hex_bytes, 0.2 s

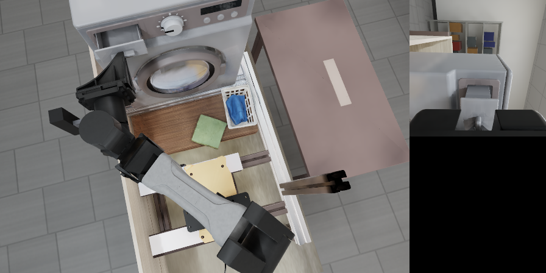R -173 508 286, -26 2 96, -3 -100 2, 6. Camera 933, 0 97 23, 100 0 0

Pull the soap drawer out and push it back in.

8028038EC800800800FFF
